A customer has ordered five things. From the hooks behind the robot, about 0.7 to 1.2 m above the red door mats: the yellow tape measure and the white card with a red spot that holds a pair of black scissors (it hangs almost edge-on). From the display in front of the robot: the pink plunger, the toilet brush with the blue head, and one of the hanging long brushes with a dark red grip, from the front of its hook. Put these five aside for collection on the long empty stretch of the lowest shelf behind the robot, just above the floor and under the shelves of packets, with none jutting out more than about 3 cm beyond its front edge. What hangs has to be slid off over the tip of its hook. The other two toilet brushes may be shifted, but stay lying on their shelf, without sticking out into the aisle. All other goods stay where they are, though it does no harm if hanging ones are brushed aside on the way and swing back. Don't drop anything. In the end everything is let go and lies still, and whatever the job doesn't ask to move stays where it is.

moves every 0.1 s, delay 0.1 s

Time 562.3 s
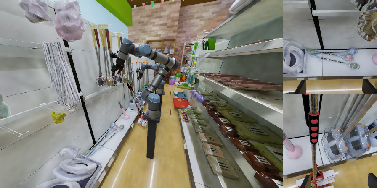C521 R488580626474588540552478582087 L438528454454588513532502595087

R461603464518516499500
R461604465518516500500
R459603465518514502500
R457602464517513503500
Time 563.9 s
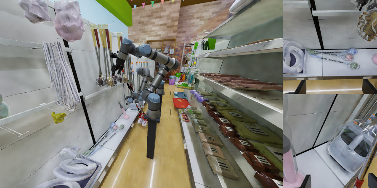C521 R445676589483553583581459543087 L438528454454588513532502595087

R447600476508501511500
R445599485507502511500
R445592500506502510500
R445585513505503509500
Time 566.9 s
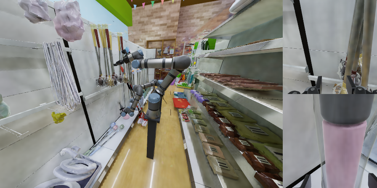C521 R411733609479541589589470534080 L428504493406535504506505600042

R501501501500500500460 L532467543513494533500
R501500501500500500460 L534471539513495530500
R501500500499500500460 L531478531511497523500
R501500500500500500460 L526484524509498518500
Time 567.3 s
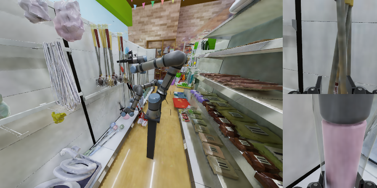C521 R411733609479540589589470534043 L434495504400506501501495600042

R500500500500500500463 L518489516507499511500
R500500500500500500463 L511494510504499507500
R500500500500500500463 L506497506502500504500
L503498503
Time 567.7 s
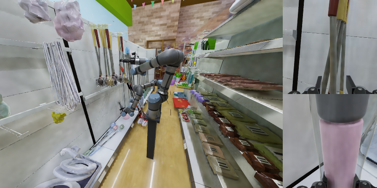C521 R411733609479540589589470534038 L439492508400494499500489599042

L501499502
hold
hold
hold
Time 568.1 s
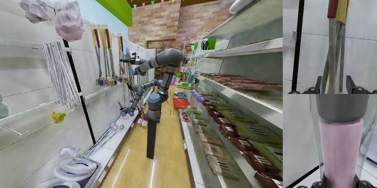C521 R411733609479540589589470534038 L440492509400493499500489599042

R504492499 L492501501
R507483498 L484502501
R516470493 L467503501
R522458487 L452504501
R537451476 L443504501
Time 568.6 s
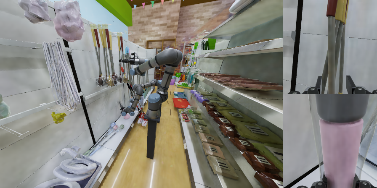C521 R413730609480540589589470534038 L436493509400493500501489599042

R552449469 L439503501
R560455458498496498490 L440502500
R565463450496491495490 L443501499
R554476446494483491490 L453500499
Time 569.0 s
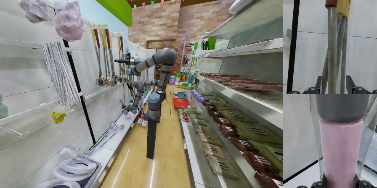C521 R424719603479541589589470535038 L422493510400493500501489599042

R543488444492476487490 L462499499
R528499445491469485490 L475499499
R518507446492464484490 L484499499
R511510446493461485490 L491499499501499500460
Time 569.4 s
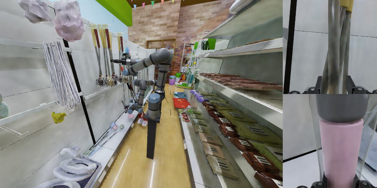C521 R435716590468548582578464551038 L413493510400493500501489599042

R508511446495459487490 L495500499501499499460
R509511446497457489490 L497500499500499499460
R511512448500456491490
R514510448502454493490 L499500499500500500473
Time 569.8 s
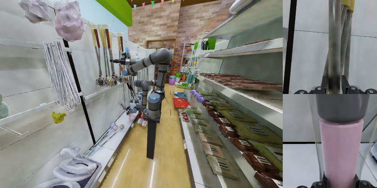C521 R438719577450557565552460575038 L411493509400493499500489599022

R517508448504453495490 L500500499500500500482
R523506448507452498490 L500500499500500500482
R528504448509452500490 L500500499500500500482
R536503447511451503490
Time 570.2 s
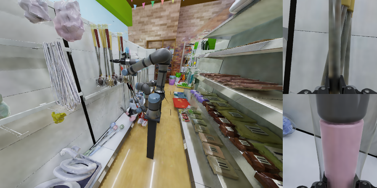C521 R441722564432559543518456588038 L411493510400493499500489599018

R542502446512450505490
R550502445513450506490
R557503444514450508490
R564503441514450509490
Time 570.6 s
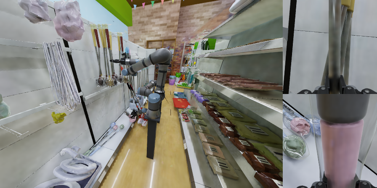C521 R451723551417554517483448583038 L411493509400493499500489599018

R569504439514450510490
R576505435514449511490
R581506433514449511490
R587507431514449512490
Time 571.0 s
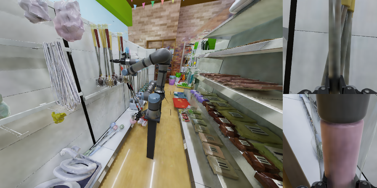C521 R467724537413547487456437564038 L411493509400493499500489599018

R591508431514450512490
R596509431513450513490
R599510432512451513490
R598510437510454513490
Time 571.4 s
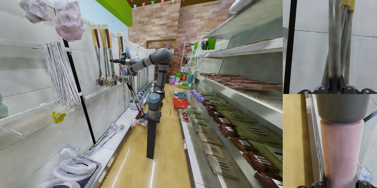C521 R488726520421542456442426533038 L411493509400493499500489599018

R596510442509456512490
R585509452508462511490
R576508460506467510490
R559506470505475508490
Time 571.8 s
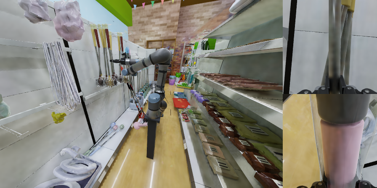C521 R511729506437540433443418506038 L411493509400493499500489599018

R546504477503481506490
R530503485502488504490
R519501491501492502490
R511500495501496501490
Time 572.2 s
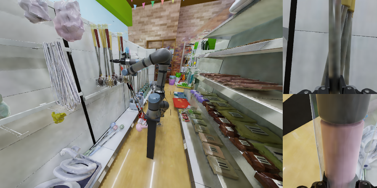C521 R523730501447539424447415493038 L411493509400493499500489599018

R506500497
R503499498
hold
hold
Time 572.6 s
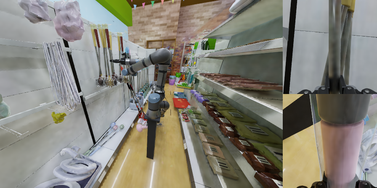C521 R525731500449539423448415491038 L411493509400493499500489599018

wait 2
R509500495500496501490 L501498500
R517501491501493502490 L503496499
R536503484502486504490 L509496497
R552505479503479506490 L515496495
R573508474504472509490 L521498493
R589510471504466512490 L525500491
